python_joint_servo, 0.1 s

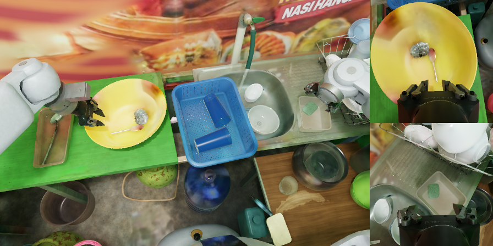R joints -140 -17 99 106 159 1 81, 476 -467 269, 25 -32 -91, -84 -54 -4, 77. L joints 118 36 -65 -91 -42 12 58, 516 283 274, 13 -25 -96, -98 8 -15, 30. Camera 103 66 1034, 43 -7 -90, -15 -99 0
right.servo_j([-2.448, -0.296, 1.735, 1.847, 2.776, 0.011, 1.416])
right.gripper.move(0.077)
left.servo_j([2.054, 0.635, -1.126, -1.582, -0.725, 0.210, 1.018])
left.gripper.move(0.030)

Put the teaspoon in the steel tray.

right.gripper.move(0.078)
left.servo_j([2.149, 0.838, -1.104, -1.507, -0.848, 0.349, 0.969])
left.gripper.move(0.031)
